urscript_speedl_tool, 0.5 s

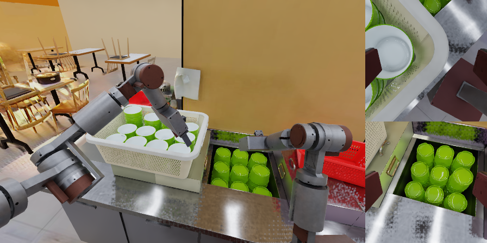R 283 440 563, -1 68 73, 100 0 1, 84. L 0 407 574, 43 90 11, 50 -13 -86, 84. Base. Camera 751, 0 50 87, 100 0 0

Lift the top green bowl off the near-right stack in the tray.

speedl(in_tool([0.000, 0.000, 0.000, 0.00, 0.00, 0.00]), a=5) # right
rq_move(0) # right
speedl(in_tool([0.000, 0.000, 0.000, 0.00, 0.00, 0.00]), a=5) # left
rq_move(0) # left
set_base([0.048, 0.015, -0.001])
